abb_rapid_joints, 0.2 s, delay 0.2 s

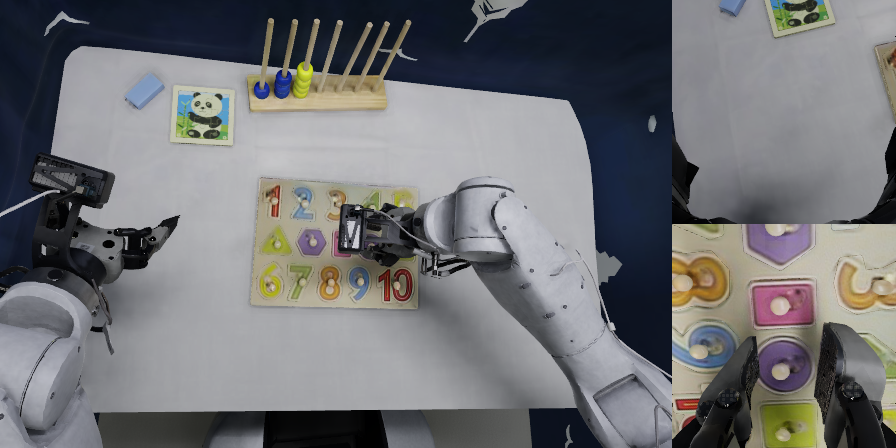R joints -48 -75 45 -78 -55 -44 69, 439 -2 55, 8 47 -88, 99 -12 2, 35. L joints 87 -74 -111 -117 56 -25 -65, 458 345 212, 78 -23 -59, -28 -96 0, 120. Camera 290 205 846, 21 -20 -96, -5 -98 19
T_ROB_R: MoveAbsJ [-47.5,-75.4,45.4,-77.9,-54.8,-44.4,69.2], vmax, fine, tool0;
T_ROB_R: g_MoveTo 35.4;
T_ROB_L: MoveAbsJ [87.3,-74.2,-111.4,-116.9,56.1,-25.3,-65.3], vmax, fine, tool0;
T_ROB_L: g_MoveTo 120.2;

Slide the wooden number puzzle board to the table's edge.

T_ROB_R: MoveAbsJ [-42.2,-75.9,38.2,-72.6,-52.3,-45.0,65.7], vmax, fine, tool0;
T_ROB_R: g_MoveTo 33.8;
